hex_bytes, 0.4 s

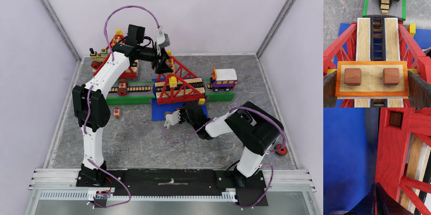R 91 810 469, -43 50 75, -9 -85 51, 0. L 19 609 566, 93 35 9, 10 0 -100, 63. Camera 850, -3 87 49, 100 3 0

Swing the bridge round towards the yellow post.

800800800800800800FFF7FD8087F87B87FB8274D0
